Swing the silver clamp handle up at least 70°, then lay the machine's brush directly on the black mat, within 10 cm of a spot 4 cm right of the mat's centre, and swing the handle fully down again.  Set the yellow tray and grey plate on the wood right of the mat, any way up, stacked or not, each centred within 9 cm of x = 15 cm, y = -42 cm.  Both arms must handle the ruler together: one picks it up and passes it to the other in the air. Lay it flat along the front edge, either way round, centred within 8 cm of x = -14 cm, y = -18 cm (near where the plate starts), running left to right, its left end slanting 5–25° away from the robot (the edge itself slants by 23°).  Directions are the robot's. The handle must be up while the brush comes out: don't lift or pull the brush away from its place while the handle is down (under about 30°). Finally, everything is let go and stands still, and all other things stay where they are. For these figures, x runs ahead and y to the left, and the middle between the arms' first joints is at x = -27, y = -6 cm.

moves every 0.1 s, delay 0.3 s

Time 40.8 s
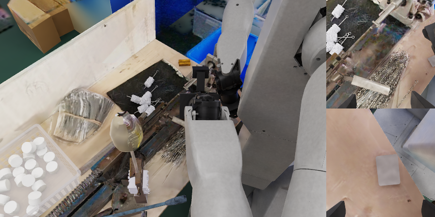C555 R565713396527596510528503404069e580647494 L524662368501574567600500499050e529620223

R506516501500503500484
R510528500500505499492
R514536501501506498500e530518493
R512533501501504499500e531519491
R512530499500503499500e528517491
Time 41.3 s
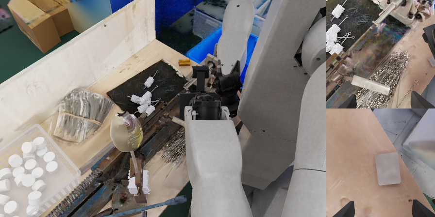C555 R565716396526596510527502404052e582648493 L524662368501574567600500499050e529620223

R512523499
R507516500
R502510500
R499506500e510506496
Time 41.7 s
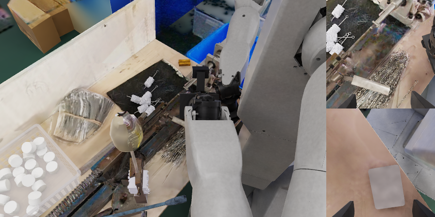C555 R570729396529595509521503402053e591654491 L524662368501574567600500499050e529620223

R500505499e511507496
R504505499
R508504499
R502502500
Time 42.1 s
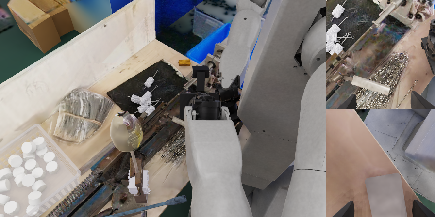C555 R567731397527596509521503402053e593655490 L524662368501574567600500499050e529620223

hold
hold
R500502500
R500502500
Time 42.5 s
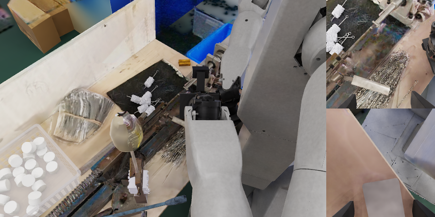C555 R569732397528596509521503402053e595656489 L524662368501574567600500499050e529620223

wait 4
R500502500
R500503499
R500503499
R499503500
R499503500
R499503499
R499503499
R499503500
R499503500
R499503500
R499503500
R499503499
R499503500
R499503500
R499502500
R499502500500501500468
R499502500500501500468
R500503500500501500480
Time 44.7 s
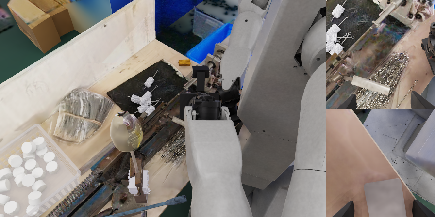C555 R569732397528596509522503403053e595656489 L524662368501574567600500499050e529620223

R501503498499501500489
R501503498499501500489
R501503498499501500489
R501503498
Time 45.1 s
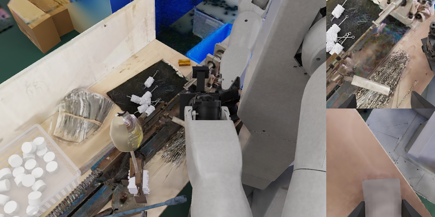C555 R569732397528596510522504403033e595656489 L524662368501574567600500499050e529620223

R501503498
R501503498
R501503498
R501503498
R501503498
R501503498
R501503498
R501503498
R501503498
R501502498
R499488499499502500490
R497474501499503500490
R496451504498505500490
R492437506499507501490
R489431508499509501490
R492432507499509501490e480468522
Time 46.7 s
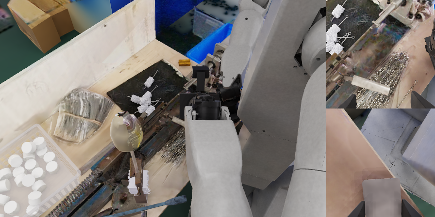C555 R570727396530595507519502402033e595655491 L524662368501574567600500499051e529620223

R488436516499512500490e482457529
R482434526499517499490e488445535
R470442541499524499490e505436540
R464451552499528499490e520431541
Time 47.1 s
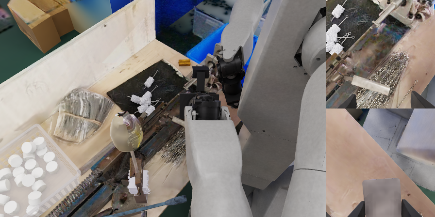C555 R568703398531595502508499400033e592646498 L524662368501574567600500499051e529620223

R463468561500530497490e533435536
R461479565500531496490e539442529
R458488569500532496490e540450522
R458493570501532497490e537458517
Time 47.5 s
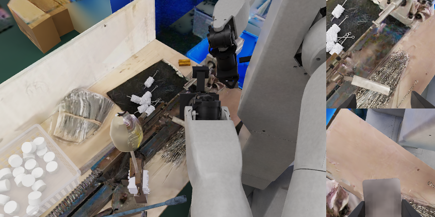C555 R560686409534594492484497401033e593629508 L524662368501574567600500499051e529620223

R460497569501531498490e532467511
R464498563502527498490
R467498557502525499490
R466498554502525500490
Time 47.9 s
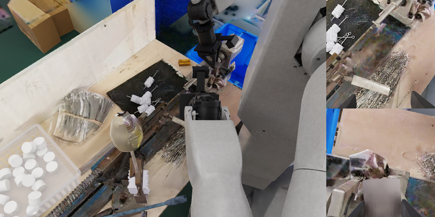C555 R543683436532592476442499418033e605612516 L524662368501574567600500499051e529620223

R466498556503525501490
R465498558504525502490
R466501556505525503490
R467504554505524502490
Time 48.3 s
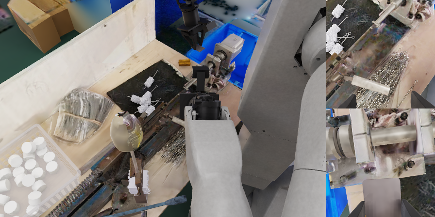C555 R532684454526592469421501439033e611606518 L524662368501574567600500499051e529620223

R470518549504523501490
R471531546504522502490
R480548529503516501490
R492561514501511498490
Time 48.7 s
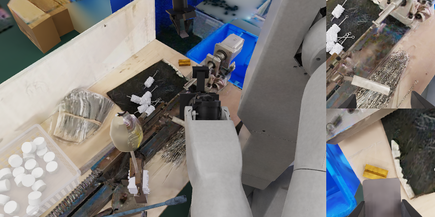C555 R518686476512594469405502470033e612605518 L524662368501574567600500499051e529620223

R501569501500506497490
R501568496499504498490
R500555496
R500545496500502499490
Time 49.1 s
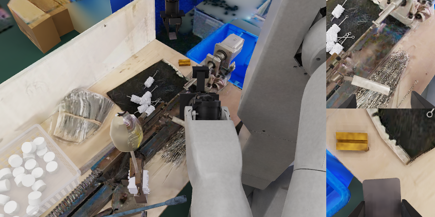C555 R510704489503596471400501491033e607610517 L524662368501574567600500499051e529620223

R500531497
R499522497
R498514499
R498510498
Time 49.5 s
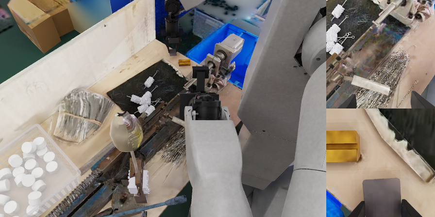C555 R511726488504596471400503495033e602619514 L524662368501574567600500499051e529620223

R499504498
R500501498
hold
hold
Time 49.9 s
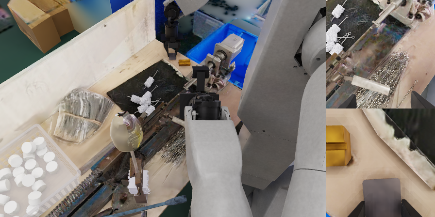C555 R510732488504596471400503496033e600622512 L524662368501574567600500499051e529620223

R499499500499500500519
R499499500499500500519
R500499500500500499515
hold
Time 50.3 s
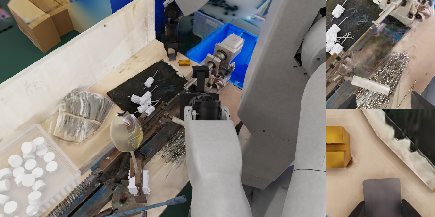C555 R510732488504596471400502495034e600622512 L524662368501574567600500499051e529620223

hold
hold
hold
R500486500498503501500
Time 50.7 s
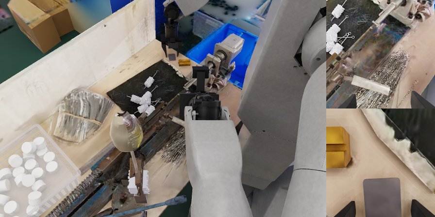C555 R510732488504596471400502495050e600622512 L524662368501574567600500499051e529620223

R499472499497507501500
R499462500494514502500
R498460500491520503500
R490466485490522504500
R484474469491522504500
R479484448491519503500
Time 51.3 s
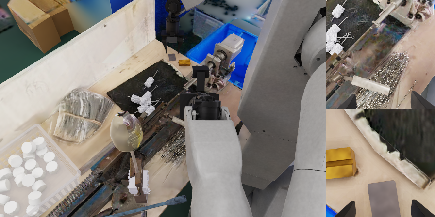C555 R509722485498593463400502509050e604619514 L524662368501574567600500499051e529620223

R477490437491517502500
R473491437494515501500
R472491437496513501500
R470490436500511499500
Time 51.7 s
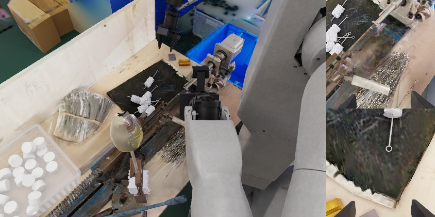C555 R500710473479587455408498540050e608616515 L524662368501574567600500499051e529620223

R471491435502509497500
R470490433505507495500
R469488433507505494500
R467490433508504493500
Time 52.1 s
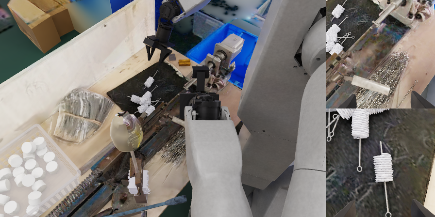C555 R488707447470587460420500560050e597626510 L524662368501574567600500499051e529620223

R462487430508503494500e411487478
R460491426505502496500e405475477
R455495424505503498500e401473471
R445498416502503503500e406485461
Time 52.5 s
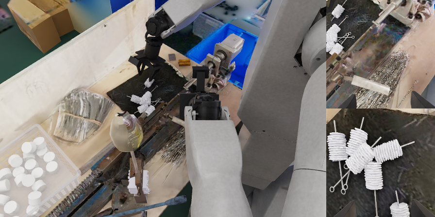C555 R479705424475591467423502564050e581634503 L524662368501574567600500499051e529620223

R441500403497502507500e413498451
R447504406493501510500e430506452
R455508416491501511500e448512456
R466510436491501510500e466513465
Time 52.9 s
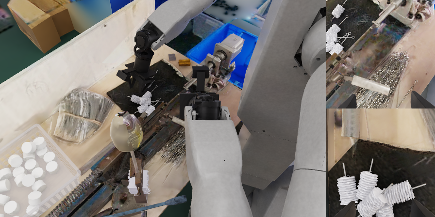C555 R471706411475592469425502567050e565633497 L524662368501574567600500499051e529620223

R480511456492500507500e482513476
R493506480496499503500
R499504500
R499501505
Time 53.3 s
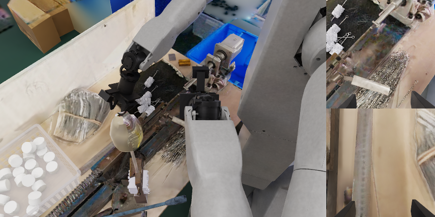C555 R456707385464584460426500567050e549635485 L524662368501574567600500499051e529620223

R500501503
R500501502
R499500502
hold
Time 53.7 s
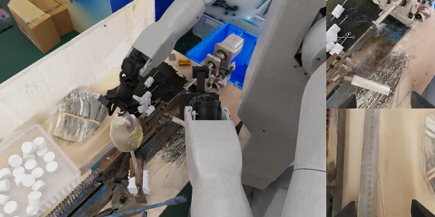C555 R456708382463582458426501567050e547637482 L524662368501574567600500499051e529620223

R498506495501500499500
R496513487501500498500
R494522476502500496500
R494527467502500495500
R495533465502499495500
R496535467502499495500
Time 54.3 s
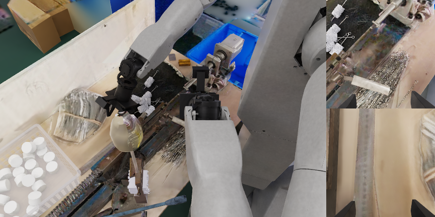C555 R453712381463584460426500568050e545639478 L524662368501574567600500499051e529620223

R496530476501500496500
R497525483
R499519490500500498500
R499517495
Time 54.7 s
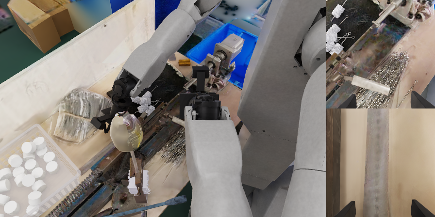C555 R451723370468587462426502568050e539643467 L524662368501574567600500499051e529620223

R500511496
R502508495
R502505496
R502504495
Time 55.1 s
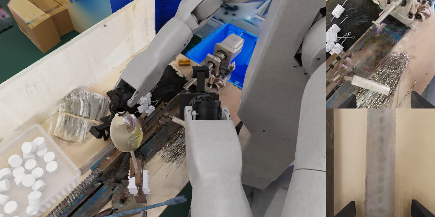C555 R449731368470588463427503568050e537646461 L524662368501574567600500499051e529620223

R503504495e504507496
R504503496e504507496
R505504496
R504503497
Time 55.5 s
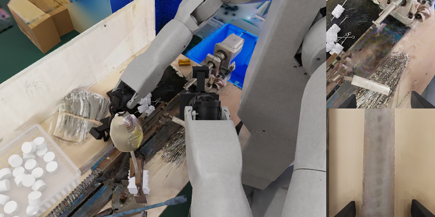C555 R449732368470588464427503568050e537647460 L524662368501574567600500499051e529620223

R504503496
R504502496
R504502497
R503502497
R503502498
R503502498
R503502498
R503502498
R503501498
R503502498
R502502499
R502502498
R503502498
R503502498
R503504498
R503504498
R503503497
R503503497
R503503497
R504504498
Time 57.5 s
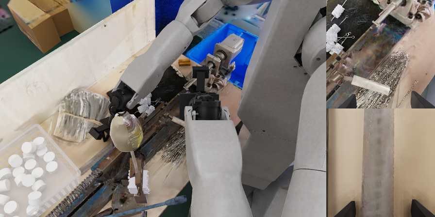C555 R449732368469588463427503568050e538648460 L524662368501574567600500499051e529620223

R504504498
R504504498
R504504498
R504504498
R504504498
R504504498
R504504498
R504504498
R502503499501499500460
R501503500501499500460
R498503503501500501463
R496503505501501501471
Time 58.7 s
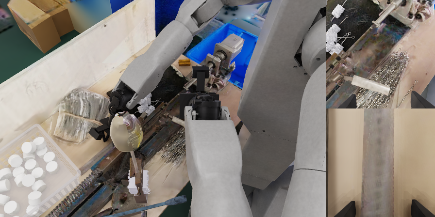C555 R449732367470588462426504568044e538648460 L524662368501574567600500499051e529620223

R496503506501501501471
R496503506502501502471
R496503506
R496503506
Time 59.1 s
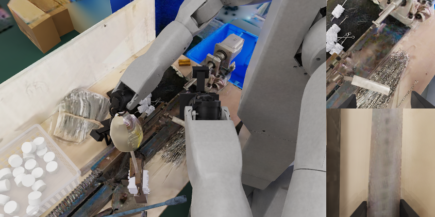C555 R450732366472588461426506567030e538648460 L524662368501574567600500499051e529620223

R496503506
R496503505
R496503506
R496503506
R496503506
R496503505
R496503506
R496503506
R496503506
R499490509
R501476512
R499454519500498501490
R492438526498495501490
R485427530498493503490
R478423535499493506490
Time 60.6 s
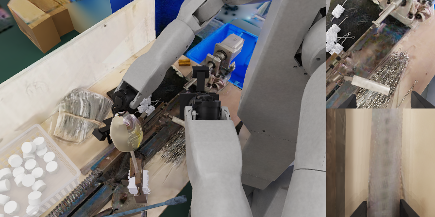C555 R454730367472589463425505566029e538646463 L524662368501574567600500499051e529620223

R489429540499491506490
R501436544500489505490
R513446549500486504490
R517450551500485505490
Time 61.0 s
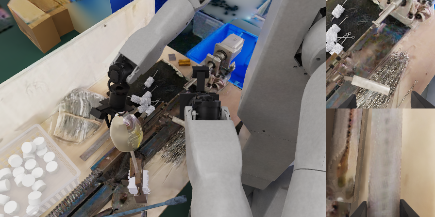C555 R455706374479587455418509556029e538633476 L524662368501574567600500499051e529620223

R525456550500485506490
R530459547500486506490e541475540
R540466538501487508490e549488536
R547474531501488509490
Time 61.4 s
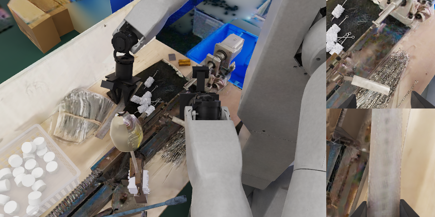C555 R465690389489586449407510536029e544617492 L524662368501574567600500499051e529620223

R562486522502488508490
R561484518502489510490e561499527
R557483512501491513490e564505522
R559485509501492514490e567504520
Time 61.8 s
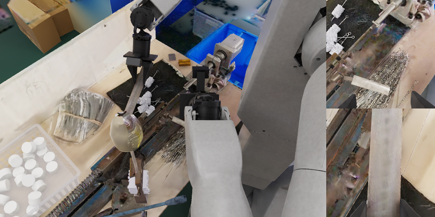C555 R483680401493585448401502516029e561610505 L524662368501574567600500499051e529620223

R561495506502493510490e561502516
R554496504502494508490e553501511
R531494503501497508490
R517494502500499506490
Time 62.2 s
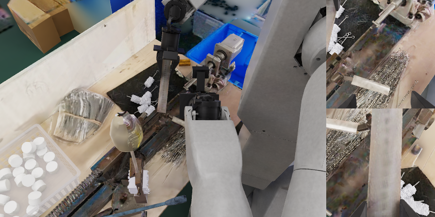C555 R505676405488585449401488503029e580610513 L524662368501574567600500499051e529620223

R501493504500500506490
R496494504500500504490
R492494504501501503490
R492494503501501503490
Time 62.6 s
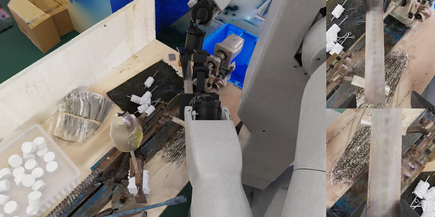C555 R522676404487585449401483497029e594611516 L524662368501574567600500499051e529620223

R492494503500501503490
R492494503500501503490
R494496503
R496498502
R497498501
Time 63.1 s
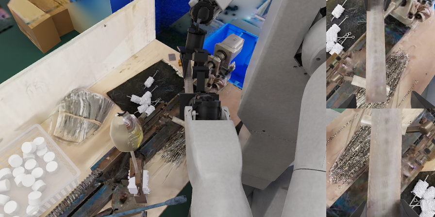C555 R521676404486585449402482497029e595610516 L524662368501574567600500499051e529620223

R498498501
hold
hold
hold
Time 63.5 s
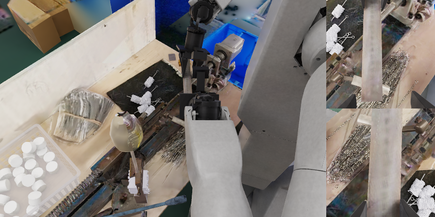C555 R520675405485585449402481498030e595610516 L524662368501574567600500499051e529620223

hold
L498506504499500505500
L496511508499500509500
L495519516499500513500
L494524523499501516500
L495524522499500512500e491532524
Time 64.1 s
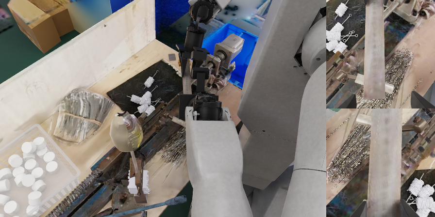C555 R520675405485585449402481498030e595610516 L522664368497575566600505499051e529622224

L496517521500500507500e489522520
L493508516501501504500
L491506512501500503500
L497504506
